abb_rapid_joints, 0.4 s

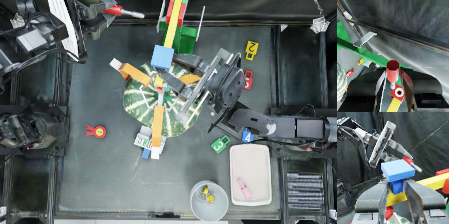R joints -2 -11 12 -92 31 93, 130 12 449, 54 84 0, 84 -54 -1, 17. L joints 30 -22 11 -157 -41 50, 256 122 408, 64 -63 -45, 49 -12 86, 18. Camera 0 -2 853, 9 0 -100, 1 -100 0
T_ROB_R: MoveAbsJ [-2.0,-11.4,12.0,-92.3,30.7,93.4], vmax, fine, tool0;
T_ROB_R: g_MoveTo 17.0;
T_ROB_L: MoveAbsJ [30.2,-21.7,11.2,-157.4,-41.1,50.2], vmax, fine, tool0;
T_ROB_L: g_MoveTo 17.8;

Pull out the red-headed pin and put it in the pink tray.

T_ROB_R: MoveAbsJ [-1.1,-11.3,12.4,-93.1,31.1,93.5], vmax, fine, tool0;
T_ROB_R: g_MoveTo 10.4;
T_ROB_L: MoveAbsJ [30.2,-21.5,10.4,-157.0,-40.6,49.6], vmax, fine, tool0;
T_ROB_L: g_MoveTo 2.6;
